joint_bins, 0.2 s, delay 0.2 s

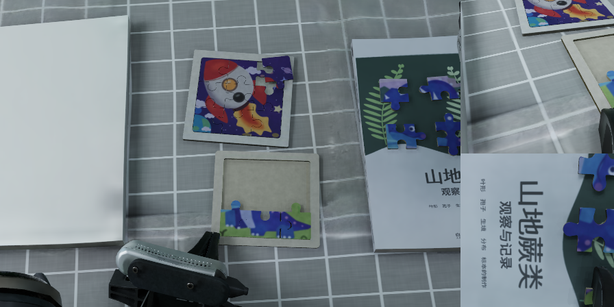R joints 3 111 -65 20 52 -104, 336 -226 37, 0 28 -96, 100 4 2, 6. L joints -84 116 -25 -70 -66 4, 210 50 14, 88 -23 -42, -26 -97 -1, 0. Camera -25 19 711, 43 2 -90, 1 -100 -2

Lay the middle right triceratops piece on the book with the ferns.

128 128 128 128 128 128 7 128 128 128 128 128 128 0
